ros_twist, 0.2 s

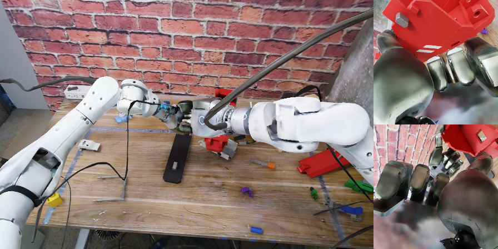R 489 -51 393, 67 -6 -74, -19 -98 -9, 93, tips -13 -110 247, -12 -220 248, 12 -136 156, 36 -137 150, 50 -146 133. L 625 -72 303, 4 -100 7, 9 -6 -99, 83, tips -51 126 231, -53 226 226, -16 150 130, 6 152 125, 21 163 111. Camera 35 -25 880, 68 4 -74, 7 -100 0

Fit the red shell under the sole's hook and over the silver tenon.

right_twist: {linear: {x: 0.036, y: -0.043, z: 0.008}, angular: {x: -0.23, y: -0.20, z: -0.07}}
right_gripper: {position: 0.096}
right_thumb: {thumb_x: 0.000, thumb_y: 0.000, thumb_z: 0.000}
right_index: {index_x: 0.000, index_y: 0.000, index_z: 0.000}
right_middle: {middle_x: 0.000, middle_y: 0.000, middle_z: 0.000}
right_ring: {ring_x: 0.000, ring_y: 0.000, ring_z: 0.000}
right_little: {little_x: 0.000, little_y: 0.000, little_z: 0.000}
left_twist: {linear: {x: -0.002, y: 0.002, z: -0.001}, angular: {x: 0.01, y: -0.01, z: 0.00}}
left_gripper: {position: 0.040}
left_thumb: {thumb_x: 0.000, thumb_y: 0.000, thumb_z: 0.000}
left_index: {index_x: 0.000, index_y: 0.000, index_z: 0.000}
left_middle: {middle_x: 0.000, middle_y: 0.000, middle_z: 0.000}
left_ring: {ring_x: 0.000, ring_y: 0.000, ring_z: 0.000}
left_little: {little_x: 0.000, little_y: 0.000, little_z: 0.000}
